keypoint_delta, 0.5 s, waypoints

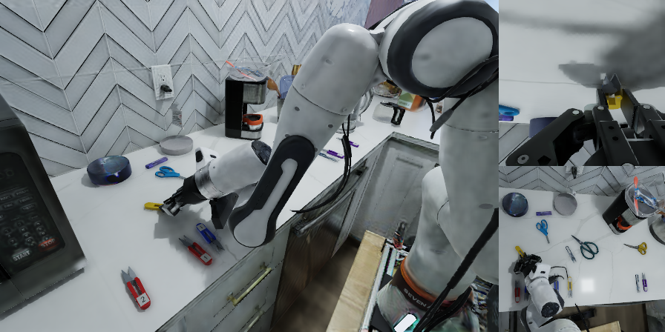R -207 463 508, -73 65 21, -27 0 -96, 21. Camera 478, 3 53 85, 100 -5 0

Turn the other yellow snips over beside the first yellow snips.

R500433512534537472544537513
